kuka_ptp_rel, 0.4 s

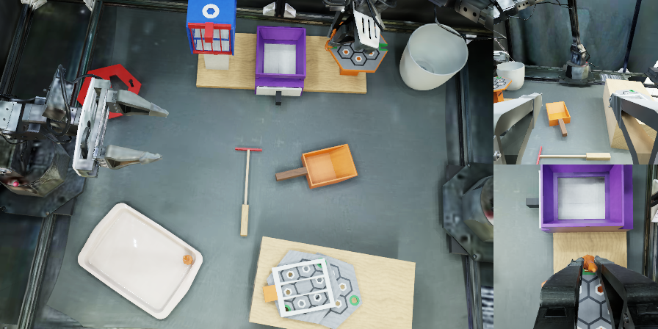R joints -52 13 8 32 55 -71, 307 -111 122, -5 50 -86, 100 8 -1, 8. L joints 2 -56 72 1 -15 -4, 9 177 272, 2 -100 -3, -100 -2 6, 65. Camera -225 24 916, 29 2 -96, 10 -99 1

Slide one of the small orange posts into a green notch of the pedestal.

R: PTP_REL {A1 -0.24, A2 -0.27, A3 0.42, A4 0.10, A5 0.00, A6 -0.32}
R: GRIP(0.0)
